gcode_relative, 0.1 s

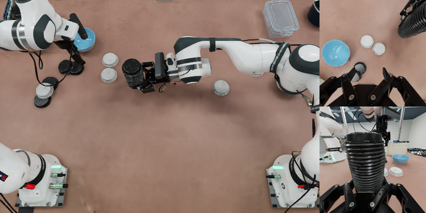R 409 151 80, -1 96 -26, 100 1 -1, 84. L 484 387 153, 3 -15 -99, -86 -51 5, 88. Camera -97 15 1034, 36 1 -93, 0 -100 -1

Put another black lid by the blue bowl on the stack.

T1 G91 G1 X0.0 Y0.0 Z0.0 A0.0 B0.0 C0.0 S73.2
T2 G91 G1 X3.7 Y11.0 Z-8.4 A-0.5 B-0.3 C-2.5 S88.8
